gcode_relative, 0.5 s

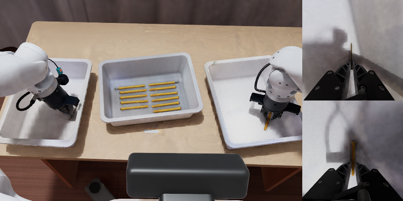R 413 -349 20, -7 -16 -99, -44 -88 17, 7. L 420 305 17, -6 -22 -97, -27 -94 22, 5. Camera -10 32 835, 51 1 -86, 1 -100 0

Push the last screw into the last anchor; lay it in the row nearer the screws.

T1 G91 G1 X-0.4 Y0.0 Z15.1 A-0.1 B-0.1 C0.2 S0.0
T2 G91 G1 X0.6 Y-0.6 Z15.0 A-0.3 B-0.1 C0.3 S0.0
